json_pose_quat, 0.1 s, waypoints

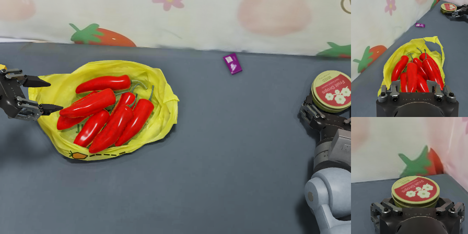R 594 -292 10, 90 -20 -39, -21 -98 0, 95. L 491 321 163, 35 -54 -77, -84 -55 0, 59. Camera 122 59 934, 40 2 -92, 5 -100 0
{"right": {"position": [0.594, -0.292, 0.010], "rotation": [0.060, 0.829, -0.089, 0.549], "gripper": 0.095}, "left": {"position": [0.491, 0.321, 0.163], "rotation": [0.165, 0.827, -0.446, 0.300], "gripper": 0.059}}

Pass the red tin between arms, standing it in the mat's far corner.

{"right": {"position": [0.594, -0.292, 0.011], "rotation": [0.061, 0.829, -0.088, 0.550], "gripper": 0.103}, "left": {"rotation": [0.165, 0.827, -0.445, 0.301]}}
